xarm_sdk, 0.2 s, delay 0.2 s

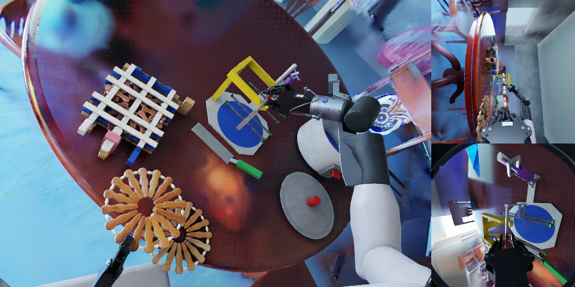R 547 -374 156, 61 35 -71, -56 -45 -70, 23. L 222 44 92, 78 -62 0, 0 0 100, 6. Camera 136 197 697, 38 -51 -77, -22 -86 46
right.set_servo_cartesian([547.2, -373.9, 156.4, -135.4, -4.3, -55.5])
right.set_gripper_position(277)
left.set_servo_cartesian([222.4, 43.5, 92.4, 90.1, 0.1, 51.4])
left.set_gripper_position(71)

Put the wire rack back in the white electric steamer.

right.set_servo_cartesian([548.3, -374.2, 164.5, -135.1, -4.1, -55.5])
right.set_gripper_position(0)
left.set_servo_cartesian([222.5, 43.6, 92.3, 90.0, 0.1, 51.4])
left.set_gripper_position(0)
